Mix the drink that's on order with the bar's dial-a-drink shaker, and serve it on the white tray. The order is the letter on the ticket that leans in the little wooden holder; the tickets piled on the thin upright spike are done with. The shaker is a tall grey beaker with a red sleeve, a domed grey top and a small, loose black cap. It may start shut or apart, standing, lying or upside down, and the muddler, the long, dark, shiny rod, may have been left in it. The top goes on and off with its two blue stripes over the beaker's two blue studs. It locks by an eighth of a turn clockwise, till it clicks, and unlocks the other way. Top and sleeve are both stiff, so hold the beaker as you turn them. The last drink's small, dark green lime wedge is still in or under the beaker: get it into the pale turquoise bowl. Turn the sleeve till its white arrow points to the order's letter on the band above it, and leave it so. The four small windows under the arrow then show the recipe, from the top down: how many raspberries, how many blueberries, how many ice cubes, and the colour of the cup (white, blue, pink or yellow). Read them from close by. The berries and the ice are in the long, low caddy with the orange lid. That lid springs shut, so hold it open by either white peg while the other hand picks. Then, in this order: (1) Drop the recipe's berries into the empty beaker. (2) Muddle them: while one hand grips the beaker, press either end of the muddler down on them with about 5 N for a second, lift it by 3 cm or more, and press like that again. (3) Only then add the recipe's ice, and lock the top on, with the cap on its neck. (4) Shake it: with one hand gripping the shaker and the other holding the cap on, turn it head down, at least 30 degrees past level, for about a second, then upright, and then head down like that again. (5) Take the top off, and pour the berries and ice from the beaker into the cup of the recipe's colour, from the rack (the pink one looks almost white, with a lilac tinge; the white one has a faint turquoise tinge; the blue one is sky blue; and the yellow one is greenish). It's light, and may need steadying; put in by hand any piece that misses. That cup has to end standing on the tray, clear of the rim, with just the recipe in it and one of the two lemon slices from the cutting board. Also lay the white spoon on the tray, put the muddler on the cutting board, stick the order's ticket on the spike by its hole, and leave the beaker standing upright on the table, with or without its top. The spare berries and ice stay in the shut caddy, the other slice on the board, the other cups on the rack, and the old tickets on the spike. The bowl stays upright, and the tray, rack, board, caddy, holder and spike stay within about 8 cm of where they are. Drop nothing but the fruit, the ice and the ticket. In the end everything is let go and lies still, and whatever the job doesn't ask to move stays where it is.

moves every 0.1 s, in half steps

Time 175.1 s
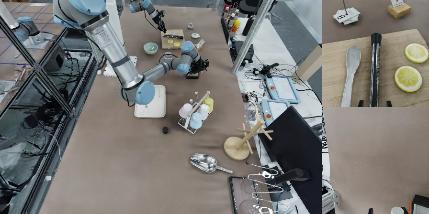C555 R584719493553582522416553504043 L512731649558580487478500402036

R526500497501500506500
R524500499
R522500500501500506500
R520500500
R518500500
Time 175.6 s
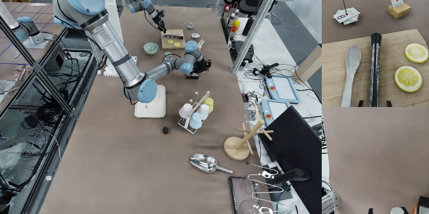C555 R587720493550584522414551504043 L512731649558580487478500402036

R516500498
R514500498500500504500
R514502498
R512502499
R512502499
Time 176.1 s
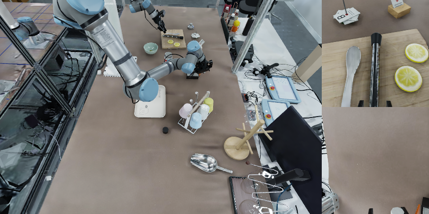C555 R589720492549584522413549504043 L512731649558580487478500402036

R510502499
R510500501
R510500501500500502500
R510500501
R510500501
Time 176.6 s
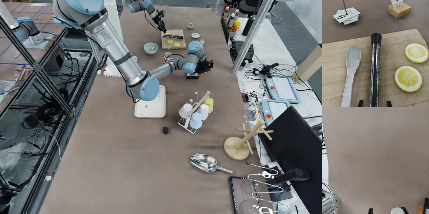C555 R591720492548585522413549504043 L512731649558580487478500402036

R508500499
R508500499500500502500
R508500499
R508502499
R510502499500500502500
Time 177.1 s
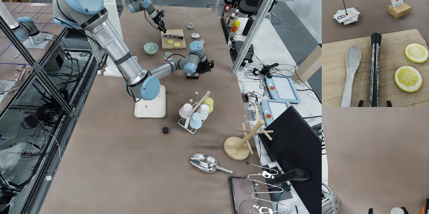C555 R592721492547585522412548504043 L512731649558580487478500402036

R508500499
R506500499
hold
hold
hold
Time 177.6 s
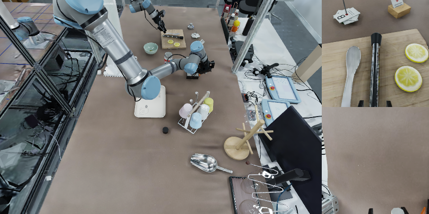C555 R593721492547586522412547504043 L512731649558580487478500402036

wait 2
L503504492498496502500
L511510469493488507500
L525518435483476512500
L540522395476460519500
L558520359467446526500
L575510326461432531500
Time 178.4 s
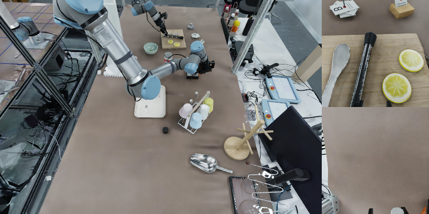C555 R593721492547586522412547504043 L517734638554583488493490401036

L589490305458424535500
L596466296458420535500
L596444300460420535500
L590428315463424532500
L577424344469434528500
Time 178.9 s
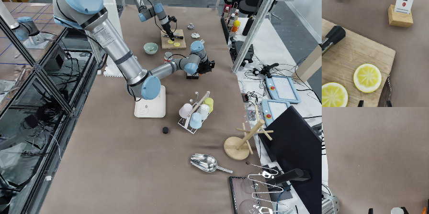C555 R593721492547585522412547504043 L530729609543590489535472411036

L557434383476450521500
L538454423483466514500
L521472455491480507500
L511484477494490505500
L505492489
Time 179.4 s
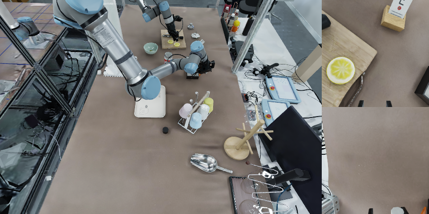C555 R593721492547585522412547504043 L536722597538592489553468421036

L503496494
hold
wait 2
L505506491498496500500
L517520470494488505500
L535540436489476509500
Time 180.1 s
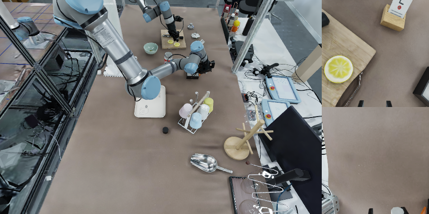C555 R593721492547585522412547504043 L537723595538592489555468423036

L557558395484462516500
L576568353478448523500
L592570315475434527500
L602560285471424531500
L606542265472418533500
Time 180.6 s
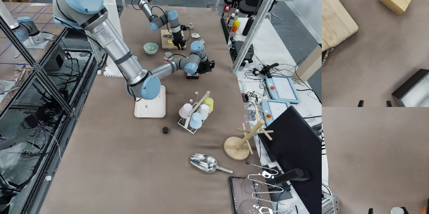C555 R593721492547585522412547504043 L548733573530595488578469445036

L582524316479436525500
L578506314479436527500
L570488319481438524500
L566478321483438526500
L558470336485444524500
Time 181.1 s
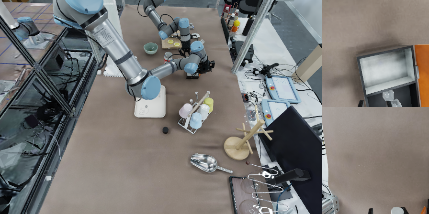C555 R593721492547585522412547504043 L560734544521597486595477479036

L544470372488456517500
L529476414491472511500
L516484450495484507500
L507490473498492504500
L504494485
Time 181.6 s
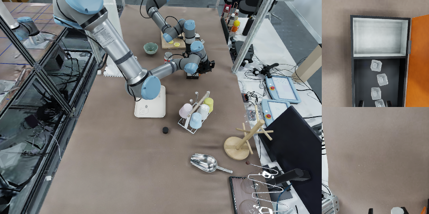C555 R593721492547585522412547504043 L565731532517597485598482494036

L501496492
hold
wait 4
L506518495
L513558490
L518596484
